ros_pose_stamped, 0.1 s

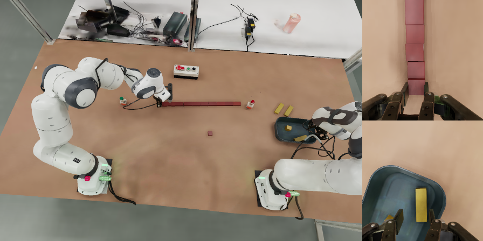R 298 -764 96, 0 0 -100, -93 -36 0, 48. L 461 187 17, -1 -1 -100, -99 -11 1, 28. Camera -141 14 1178, 39 1 -92, 8 -100 2
right_pose: {position: {x: 0.2983, y: -0.7641, z: 0.0959}, orientation: {x: 0.824, y: -0.566, z: -0.001, w: 0.001}}
right_gripper: {position: 0.0475}
left_pose: {position: {x: 0.4613, y: 0.1868, z: 0.0170}, orientation: {x: 0.745, y: -0.668, z: 0.002, w: 0.006}}
left_gripper: {position: 0.0277}

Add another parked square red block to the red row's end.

right_pose: {position: {x: 0.2981, y: -0.7642, z: 0.0959}, orientation: {x: 0.824, y: -0.566, z: -0.001, w: 0.000}}
left_pose: {position: {x: 0.4628, y: 0.1888, z: 0.0171}, orientation: {x: 0.745, y: -0.667, z: 0.000, w: 0.003}}
left_gripper: {position: 0.0002}
